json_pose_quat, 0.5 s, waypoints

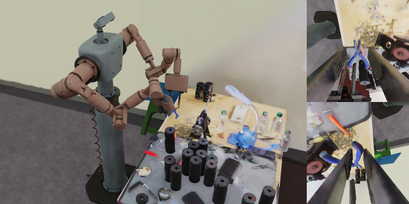R 431 -3 158, 15 40 -91, -94 35 0, 22. L 455 83 192, 6 -24 -97, 100 0 6, 43. Camera 869 -1475 1293, -28 78 -56, 94 34 0
{"right": {"position": [0.431, -0.003, 0.158], "rotation": [0.178, -0.559, 0.801, 0.124], "gripper": 0.022}, "left": {"position": [0.455, 0.083, 0.192], "rotation": [0.107, 0.705, 0.698, -0.064], "gripper": 0.043}}

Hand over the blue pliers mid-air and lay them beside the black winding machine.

{"right": {"rotation": [0.179, -0.559, 0.800, 0.123], "gripper": 0.000}, "left": {"position": [0.458, 0.073, 0.154], "rotation": [0.125, 0.705, 0.695, -0.070], "gripper": 0.042}}
